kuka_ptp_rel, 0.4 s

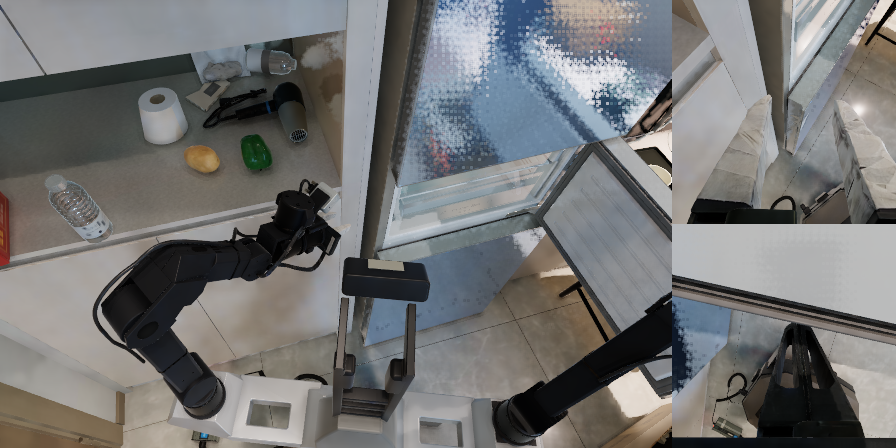R joints -56 116 -103 54 5 4, 247 -665 346, 26 -28 -92, -84 -53 -8, 0. L joints -39 89 -47 -17 3 1, 312 70 386, 68 -54 -50, -62 -78 0, 39. Camera -172 42 1098, 56 4 -83, 8 -100 1

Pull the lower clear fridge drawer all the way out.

R: PTP_REL {A1 5.71, A2 -3.65, A3 9.92, A4 -7.92, A5 4.63, A6 8.30}
R: GRIP(36.0)
L: GRIP(40.0)
